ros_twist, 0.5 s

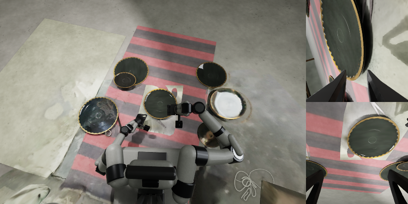R 395 -156 367, 30 -1 -95, -1 100 -1, 89. L 456 68 79, 63 -53 -57, -43 37 -82, 28. Camera -25 -8 1389, 43 1 -90, 3 -100 0

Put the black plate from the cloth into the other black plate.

right_twist: {linear: {x: 0.000, y: 0.000, z: 0.000}, angular: {x: 0.00, y: 0.00, z: 0.00}}
right_gripper: {position: 0.089}
left_twist: {linear: {x: 0.003, y: -0.002, z: -0.012}, angular: {x: -0.05, y: -0.02, z: 0.02}}
left_gripper: {position: 0.028}
